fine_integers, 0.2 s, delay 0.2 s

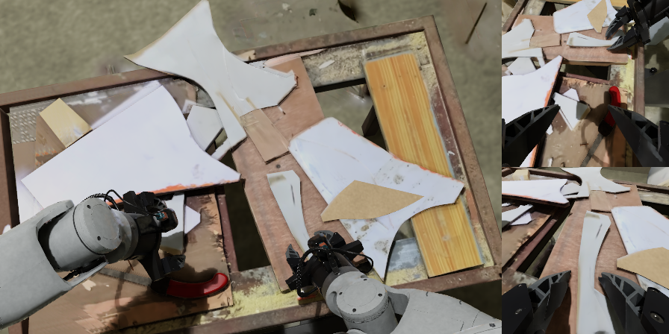R 242 -122 30, 62 20 -76, 29 -96 -1, 49. L 291 114 130, 7 -42 -90, -99 -17 0, 78. Camera 98 13 1205, 26 -5 -97, -19 -98 0
24163,-12185,2974,-28169,-4196,-10388,4931,29145,11412,12980,21550,-18141,4801,7800

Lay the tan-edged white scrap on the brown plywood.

24214,-13279,9803,-28175,-4186,-10423,5026,29145,11437,12991,21562,-18144,4805,7880
